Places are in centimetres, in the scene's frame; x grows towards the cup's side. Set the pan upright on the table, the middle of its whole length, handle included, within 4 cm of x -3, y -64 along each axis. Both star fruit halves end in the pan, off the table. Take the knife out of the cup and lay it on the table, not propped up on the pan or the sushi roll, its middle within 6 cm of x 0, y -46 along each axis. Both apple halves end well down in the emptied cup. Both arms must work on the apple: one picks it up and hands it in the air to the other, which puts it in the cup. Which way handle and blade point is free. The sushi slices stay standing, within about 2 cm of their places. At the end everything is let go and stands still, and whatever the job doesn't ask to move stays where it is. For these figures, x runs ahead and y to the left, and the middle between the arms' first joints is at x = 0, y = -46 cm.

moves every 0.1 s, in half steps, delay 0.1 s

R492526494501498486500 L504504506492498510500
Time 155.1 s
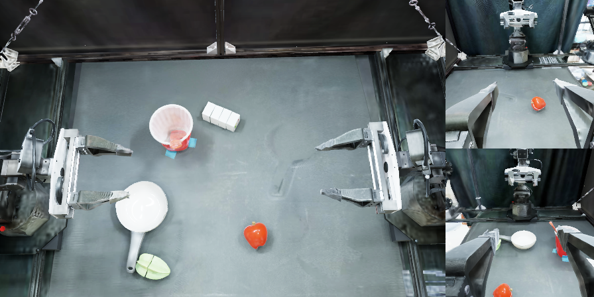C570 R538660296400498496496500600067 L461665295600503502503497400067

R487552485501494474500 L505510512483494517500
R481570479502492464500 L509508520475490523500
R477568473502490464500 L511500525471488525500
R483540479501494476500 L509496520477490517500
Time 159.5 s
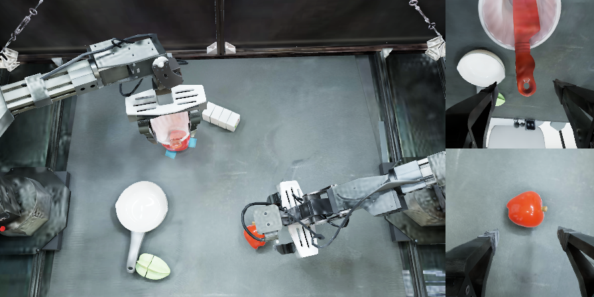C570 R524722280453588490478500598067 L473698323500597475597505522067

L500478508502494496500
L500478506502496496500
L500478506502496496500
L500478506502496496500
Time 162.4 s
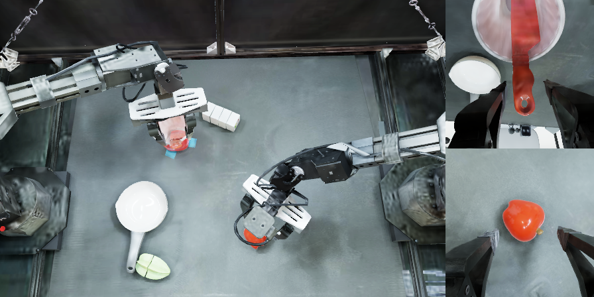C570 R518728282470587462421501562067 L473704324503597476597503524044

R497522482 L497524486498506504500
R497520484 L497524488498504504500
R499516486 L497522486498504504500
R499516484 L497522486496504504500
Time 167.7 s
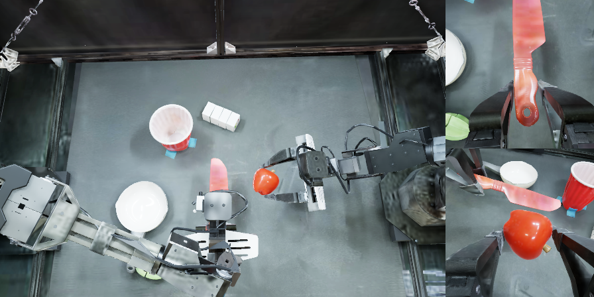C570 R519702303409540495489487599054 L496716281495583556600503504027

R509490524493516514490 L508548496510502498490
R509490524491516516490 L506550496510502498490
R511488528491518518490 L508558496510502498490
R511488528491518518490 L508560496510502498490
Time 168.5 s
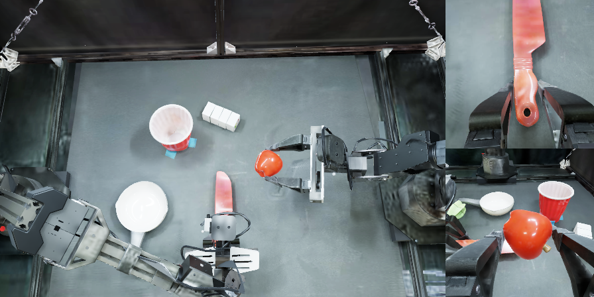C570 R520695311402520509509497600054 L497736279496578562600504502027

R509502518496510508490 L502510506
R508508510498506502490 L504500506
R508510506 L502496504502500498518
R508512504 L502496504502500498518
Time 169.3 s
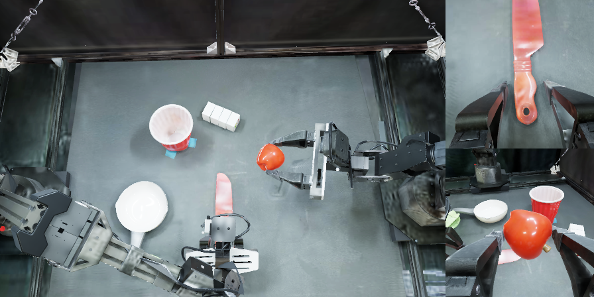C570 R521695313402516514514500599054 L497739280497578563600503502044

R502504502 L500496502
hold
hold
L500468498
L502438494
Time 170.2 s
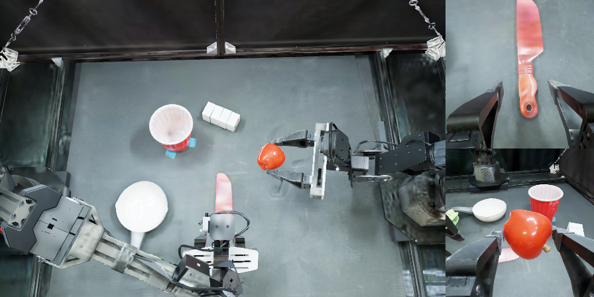C570 R521695314402516514514499599054 L496730279497579561600503501060

L511414528475506483500
L509416532473508481500
L509426528477508483500
L511426530477510481500
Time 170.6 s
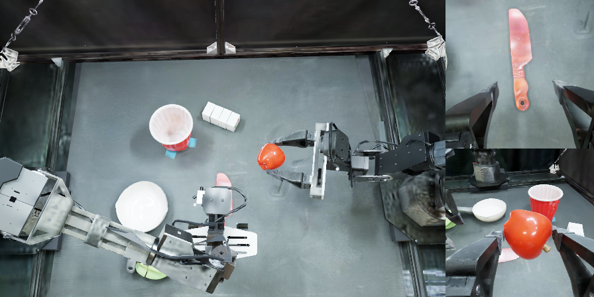C570 R521695314402516514514499599054 L498715283508588546600493496066

L513424533475512481500
L515432529479510481500
L518436539477508481500
L522434541475512481500
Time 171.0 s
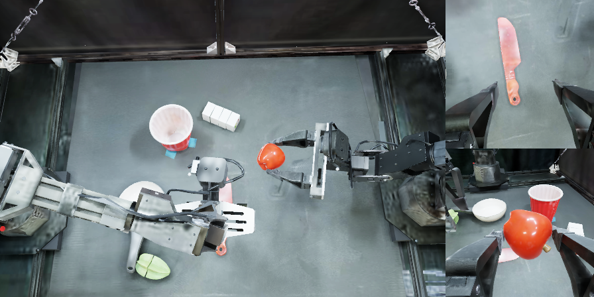C570 R521695314402516514514499599054 L499705287517592535598485492066

L522440543479510481500
L528444549479508481500
L536448552477510481500
L538448554477508481500
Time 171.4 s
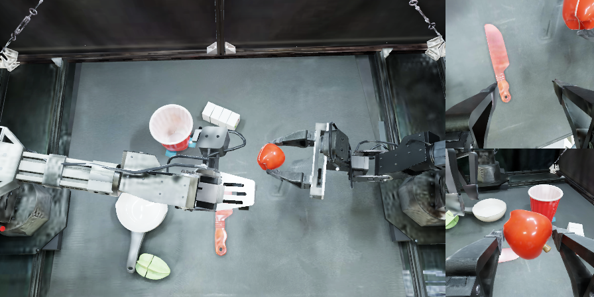C570 R521695314402516514514499599054 L503697295527595518596475487066

L545444562479508479500
L548446558479508479500
L546452552481508481500
L540464546485506483500
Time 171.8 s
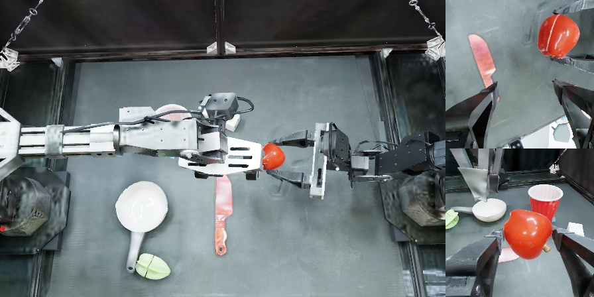C570 R521695314402516514514499599054 L509689304537593504592464486066

L534474536489506487500
L531476529491504488500
L527480525492504490500
L523482521494504490500
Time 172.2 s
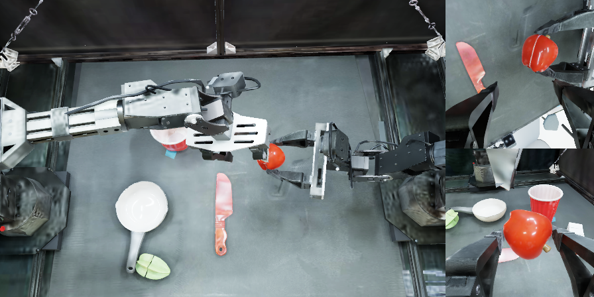C570 R521695314402516514514499599054 L513686309542591496590458486066

L521484521496502492500
L521486519496502492500
L521486521496502492500
L519486521496504492500
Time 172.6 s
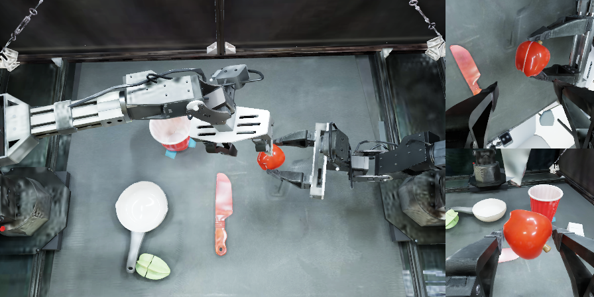C570 R521695314402516514514499599054 L514685311544589493588455486066

L517488519498502494500
L513490515
L512492509
L512490505
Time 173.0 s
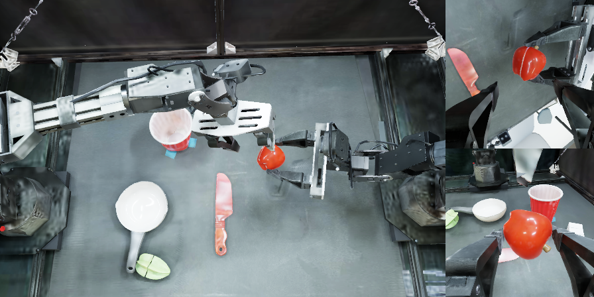C570 R521695314402516514514499599054 L515684313545589492588454486066

L512492507
L510494504
L504496504
L502498504
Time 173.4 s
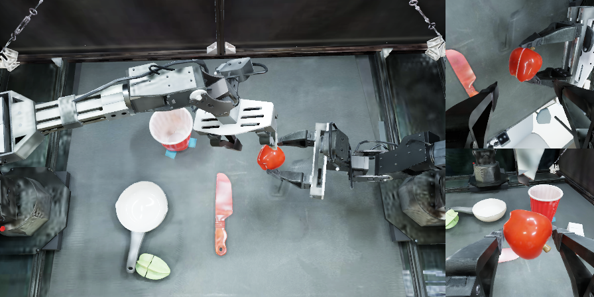C570 R521695314402516514514499599054 L516684313546588492587453485066

hold
hold
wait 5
L512520497
L522540497
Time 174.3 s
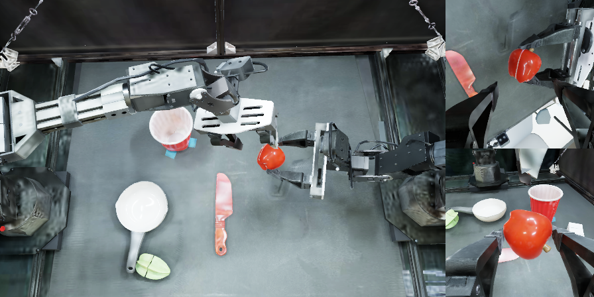C570 R521695314402516514514499599054 L517684314546588492587453486066

L528550493
L530552489
L525546485
L521536483
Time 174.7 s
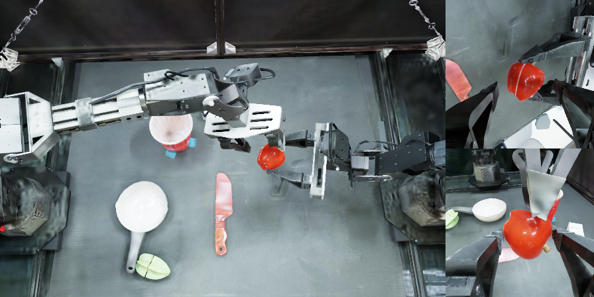C570 R521695314402516514514499599054 L522692315547588492587453486066

L515526483
L513520489
L507510488
L505504488
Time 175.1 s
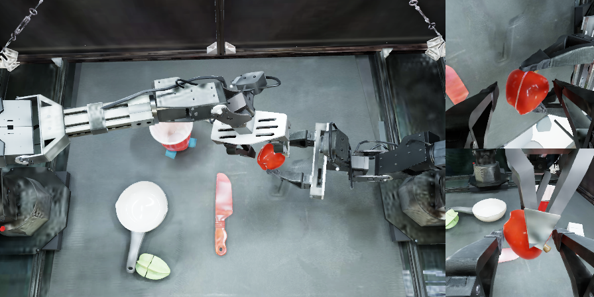C570 R521695314402516514514499599054 L524697314546588492587453486066

L503500488
L501500488
L501498488
L500498490
L500498490500502500460
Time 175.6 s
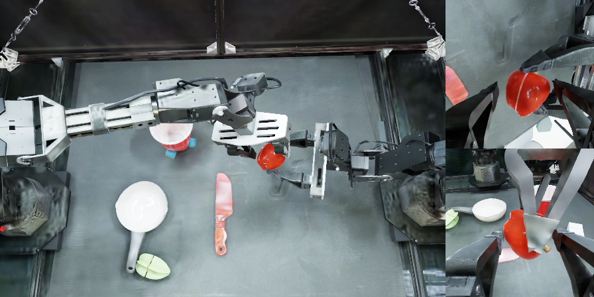C570 R521695314402516514514499599054 L524697313546588492587453486066

L500498494500502500460
L498500498500502500460
L496500500500500500460
L498500500500500500460
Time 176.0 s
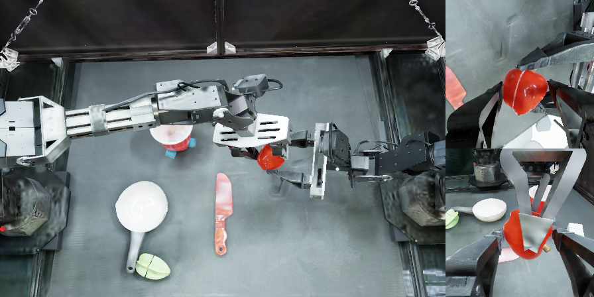C570 R521695314402516514514499599054 L525697312547588492587452486053

R502502500500500500515
R504502500500500500515
R506498500500500500512
R506498498
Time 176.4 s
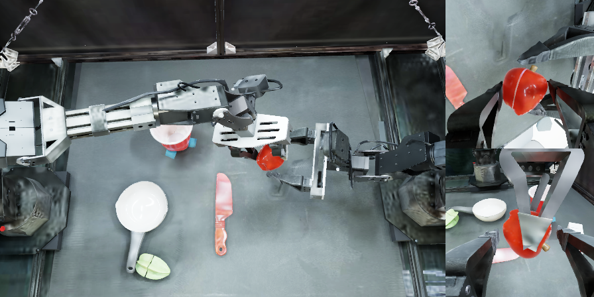C570 R521695314402516514514499599067 L525697312547588492587453486053

R516496497498500494500 L470490507
R526494495499500488500 L441484511500498500490
R522494495498500490500 L447480512
R522496491497498488500 L445486528498488506490
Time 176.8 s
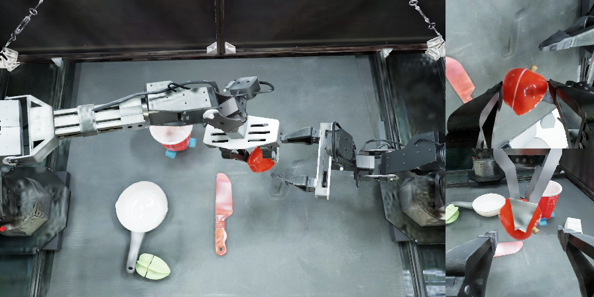C570 R525695313403521514514499599067 L518696312546589491587454485053

R523496487495498484500 L434494537495480514490
R519494487497498484500 L434496537495478514490
R491494474493494482500 L432498543495472518490
R460492458491490482500 L430504545495468522490
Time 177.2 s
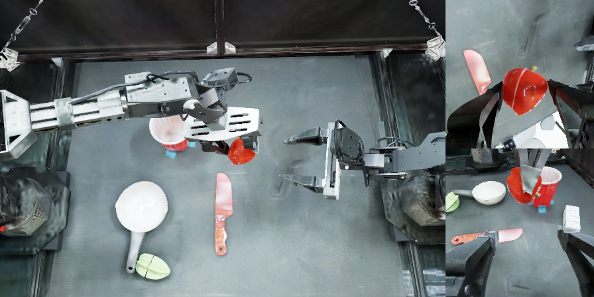C570 R528696312407533514514500599067 L507695316539592494592461496053

R462488462493490488500 L448504536497476516490
R452490460491492486500 L444506538497474518490
R440492453489492481500 L434506539495468520490
R452492460493492488500 L448506534495474516490
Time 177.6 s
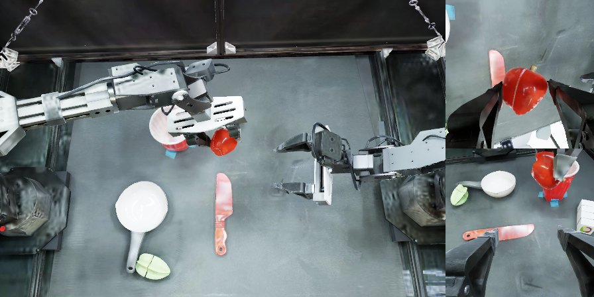C570 R521696306410544506510505599067 L497696322529596497595472512053

R448494454493492488500 L446504538497474516490
R440498451491494482500 L436508539495468520490
R452494458493496488500 L449506532497476516490
R450500456495496486500 L444508536497474518490
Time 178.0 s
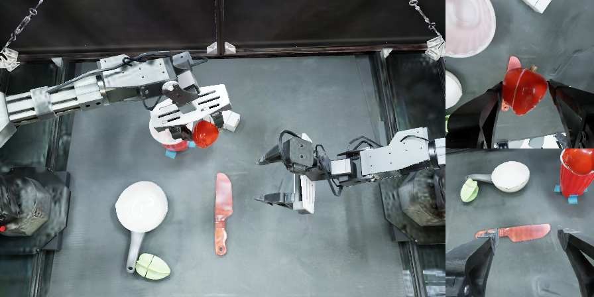C570 R513698300415553500506509599067 L488697327520598499595481527053

R440506451493496484500 L438510537497468520490
R452502458497498488500 L449508532497474518490
R450504454499496488500 L446508536497472518490
R442508451499496484500 L436508537495466520490
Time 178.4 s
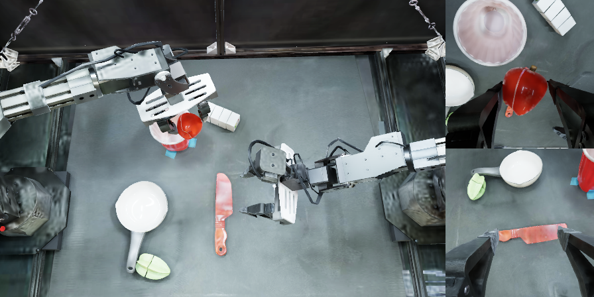C570 R505701295422562497508514599067 L480697331510599500591491540053

R454504458501494488500 L451506532497474516490
R452506456499496488500 L451526532497474516490
R444512454497496486500 L451546528497474516490
R454506458496496490500 L459540524497478512490
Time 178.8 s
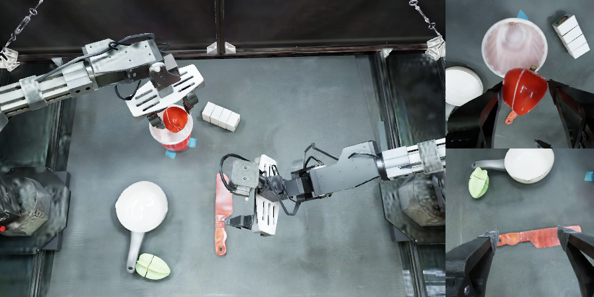C570 R497706289429571496508514599067 L471701336501600499584500554053

R452506456497498488500 L477552517498486508490
R444510452497498486500 L490572510500492504490
R456502458498498490500 L494562508500496504490
R454504454497498488500 L494558506498496506490
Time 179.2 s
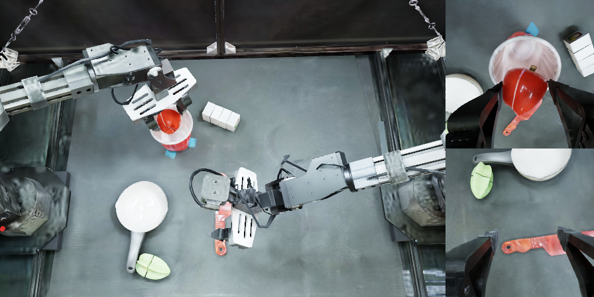C570 R490711283437578495510514598067 L469708337500600499582500557053

R444508450497500486500 L492558506498496506490
R456500458498500490500 L492548506498496504490
R454500454498500490500 L494540506
R444504450499500488500 L494536504498496504490
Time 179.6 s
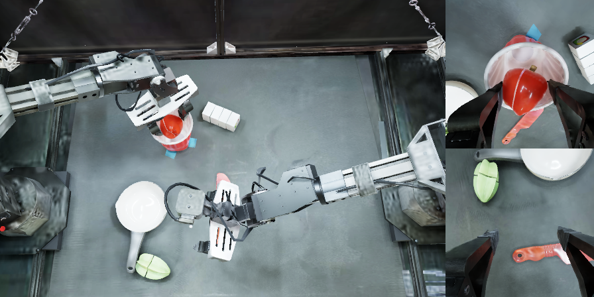C570 R483715278445584495513514598067 L469714337500600499582500557053

R454498458498500492500 L492532504498496506490
R454500454498500490500 L492524506498496506490
R446500450499502488500 L492518506498496506490
R456494456498500490500 L492516504498496504490
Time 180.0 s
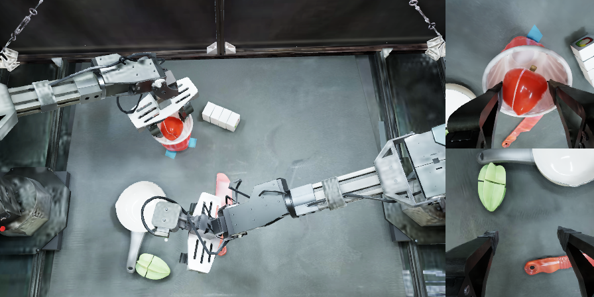C570 R476720273453588496516513598067 L469716337500600499582501557053

R460492456498500492500 L494516506
R460488460498500494500 L492516504498496504490
R462488460500502494500 L494512504
R466484462500500496500 L496508500
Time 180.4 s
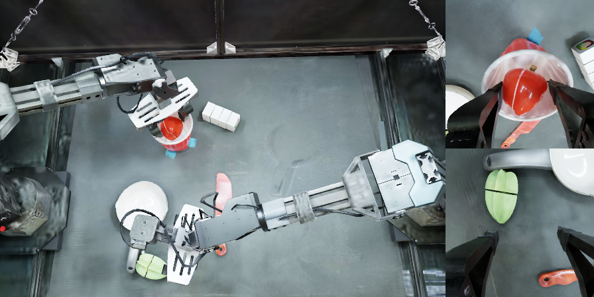C570 R469725268462593497519511598067 L469717338499600499581501558053

R471482467500500498500 L498504498500500502514
R475476471 L498502498500500502508
R477476473498500502500 L498504496500500502505
R479474475498500502500 L496504494
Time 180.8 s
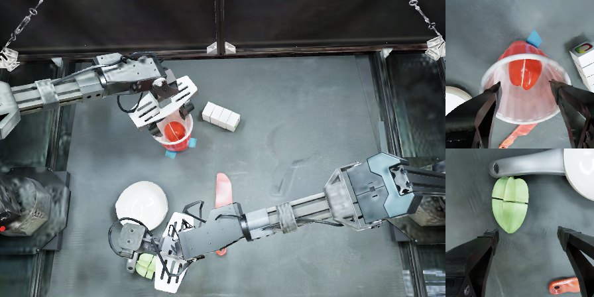C570 R466727265466594498520509597067 L469717339500600499581501559058

R479472475498500502500 L494504496
R481472473500498502500 L496502496
R483470475 L498502496
R487468477 L498502496
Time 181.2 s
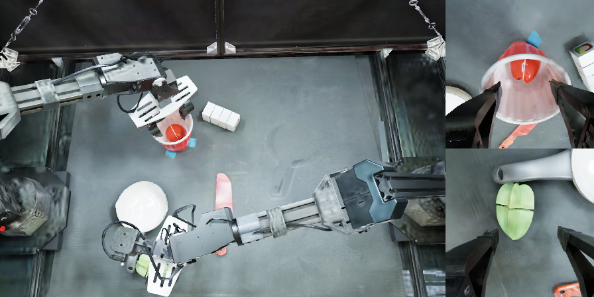C570 R464729263469595498521508597067 L469717339500600499580501559058

R489466481 L496502496
R491464484498500506500 L496502496
R493464486498500506500 L496502496
R493464486500498506500 L498502496
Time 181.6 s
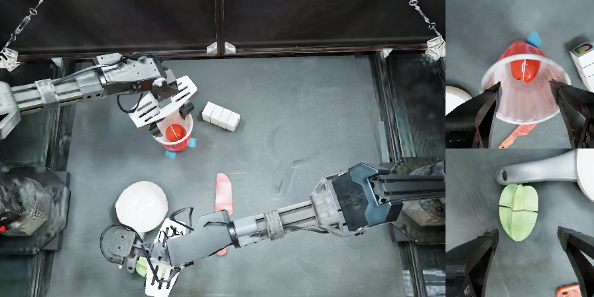C570 R464729263470595498522508597067 L469717339500600499580501559058

R493464486500498508500 L498502496
R495470488500498506500 L496504496
R494474490 L496502496
R494474496 L496502496
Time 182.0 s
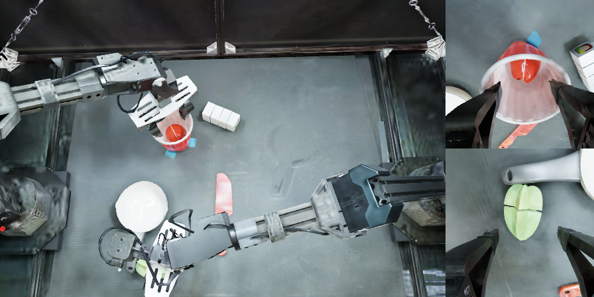C570 R463727261468595498521509597067 L469717339500600499580501559058

R496480500 L498502496
R498484500 L498502496
R498490502 L498502496
R500496502 L498502496
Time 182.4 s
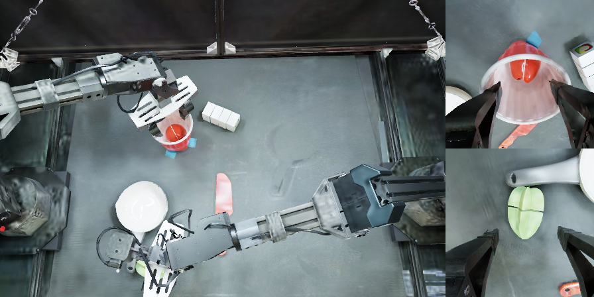C570 R463725261467594498520509597067 L469717339500600499580501559058

L498502496
L498502496
L498502496
L498502496
